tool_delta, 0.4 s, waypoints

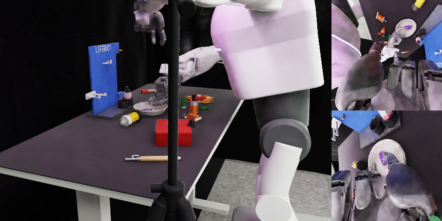R -68 338 1295, -91 42 -6, -7 0 100, 39, tips -54 -71 197, -49 -119 197, -28 -78 95, -8 -81 90, 11 -88 80. L -32 81 1133, 17 97 16, -57 -3 82, 44, tips -52 74 192, -52 129 193, -28 84 91, -7 86 85, 10 93 75. Camera 391, 0 28 96, 100 0 0

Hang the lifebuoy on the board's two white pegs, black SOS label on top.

R548510469497531464502i500501500 L500500500500500500499
